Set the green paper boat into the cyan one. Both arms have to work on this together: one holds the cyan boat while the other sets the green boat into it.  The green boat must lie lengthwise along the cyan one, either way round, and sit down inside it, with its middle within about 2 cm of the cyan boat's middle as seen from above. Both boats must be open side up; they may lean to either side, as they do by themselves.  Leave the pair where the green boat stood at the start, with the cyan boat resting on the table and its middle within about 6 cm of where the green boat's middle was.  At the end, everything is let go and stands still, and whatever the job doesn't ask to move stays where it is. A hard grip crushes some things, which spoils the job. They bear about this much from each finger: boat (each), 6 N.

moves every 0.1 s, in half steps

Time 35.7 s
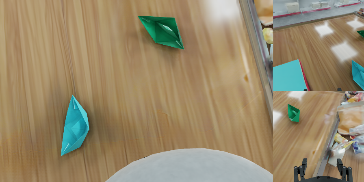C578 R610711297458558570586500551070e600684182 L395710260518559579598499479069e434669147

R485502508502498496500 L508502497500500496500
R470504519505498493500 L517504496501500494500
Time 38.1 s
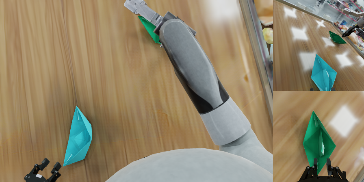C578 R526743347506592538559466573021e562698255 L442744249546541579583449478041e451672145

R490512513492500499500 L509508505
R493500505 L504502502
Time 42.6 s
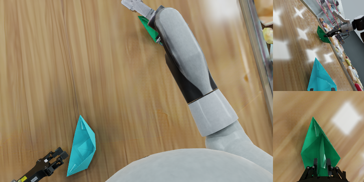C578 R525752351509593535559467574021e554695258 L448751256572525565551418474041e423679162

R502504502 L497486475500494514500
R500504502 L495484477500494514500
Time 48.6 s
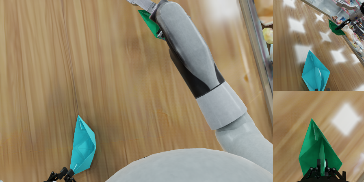C578 R526746353508593535559467574007e559693263 L453744244550545574578440483022e436659140

L497478488498494498522
L500492484496490498515
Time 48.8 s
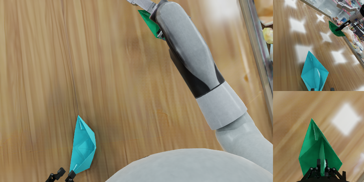C578 R526746353508593535559467574007e559693263 L453742242549545575578440486039e437657139

L502510486494486497500
L503508494498492498500
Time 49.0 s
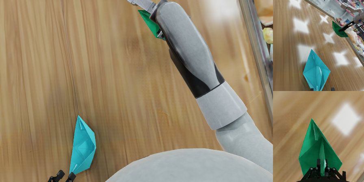C578 R526746353508593535559467574007e559693263 L453743241546546576579439490040e439656138

L506508501
L506514503
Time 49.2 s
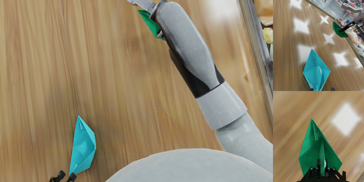C578 R526746353508593535559467574007e559693263 L453744241545546576578439490040e439656139

L505516505
L504514504
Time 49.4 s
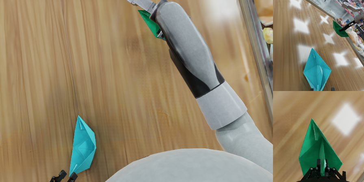C578 R526746353508593535559467574007e559693263 L454745241546546576578438490040e439658139

L504512504
L504510504
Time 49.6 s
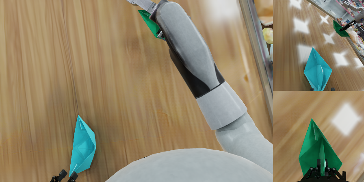C578 R526746353508593535559467574007e559693263 L454746242546546576578438490040e439659139

L504510504
L504510504
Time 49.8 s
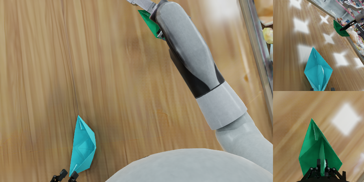C578 R526746353508593535559467574007e559693263 L454747242546546576578438490040e439659140

L504508502
L504508502
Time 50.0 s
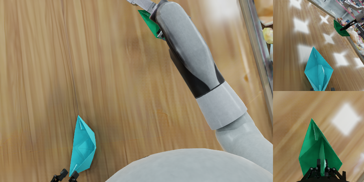C578 R526746353508593535559467574007e559693263 L454748242546546576578438490040e439660140

L504508502
L504508504
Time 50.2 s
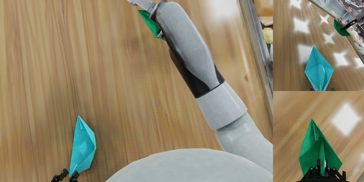C578 R526746353508593535559467574007e559693263 L454749242546546576578438490040e439661140

L504510504
L504510504
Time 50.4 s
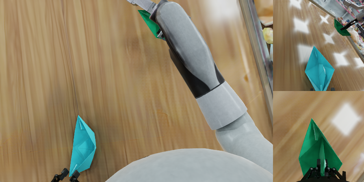C578 R526746353508593535559467574007e559693263 L454750243546546576578438490040e439661141

L504510504
L504510504
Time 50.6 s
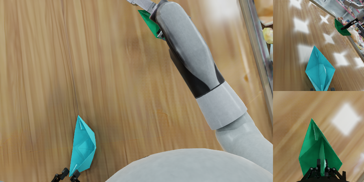C578 R526746353508593535559467574007e559693263 L455750243546546576578438490040e439662141

L504510504
L502506502
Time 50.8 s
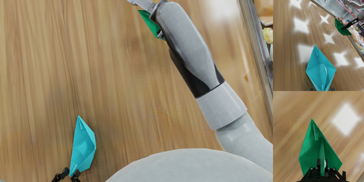C578 R526746353508593535559467574007e559693263 L455751243546546576578438490040e439663141

hold
hold
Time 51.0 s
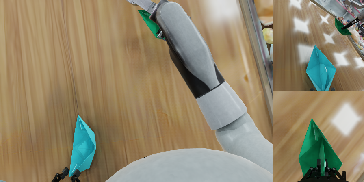C578 R526746353508593535559467574007e559693263 L455751243546546576578438490040e439663141

hold
L502500502500500500479
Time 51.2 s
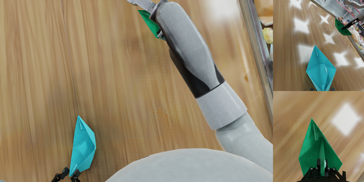C578 R526746353508593535559467574007e559693263 L455751243545546576578439490037e439663141

L502500502500500500479
L502500500500500500485
